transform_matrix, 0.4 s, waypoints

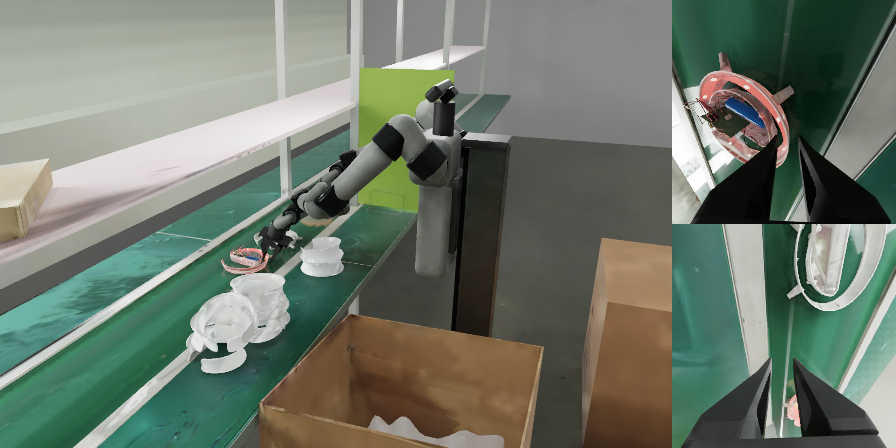R 506 -287 93, 30 0 -95, 95 4 30, 26. L 543 40 29, 35 2 -94, -92 -17 -35, 24. Camera -377 1675 829, 36 -87 -34, -92 -38 0
right matrix: -0.043 0.953 0.300 0.506 0.999 0.044 0.004 -0.287 -0.009 0.300 -0.954 0.093; gripper: 0.026
left matrix: 0.171 -0.921 0.351 0.543 -0.984 -0.175 0.021 0.040 0.042 -0.349 -0.936 0.029; gripper: 0.024

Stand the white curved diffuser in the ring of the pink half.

right matrix: -0.042 0.953 0.300 0.506 0.999 0.043 0.003 -0.287 -0.010 0.300 -0.954 0.093
left matrix: 0.121 -0.946 0.302 0.505 -0.992 -0.124 0.007 0.053 0.031 -0.300 -0.953 0.089; gripper: 0.026
